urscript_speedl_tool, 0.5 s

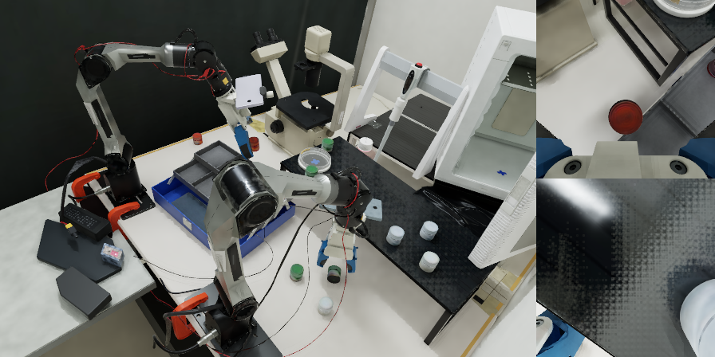R 226 800 576, 9 98 16, 97 -5 -23, 58. L -1 692 923, 52 85 1, 4 -1 -100, 30. Camera 849, 4 67 74, 100 -7 0

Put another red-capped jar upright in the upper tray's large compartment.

speedl(in_tool([0.000, 0.000, 0.000, 0.00, 0.00, 0.00]), a=5) # right
rq_move(150) # right
speedl(in_tool([0.058, 0.130, 0.018, -0.19, 0.01, 0.36]), a=5) # left
rq_move(255) # left
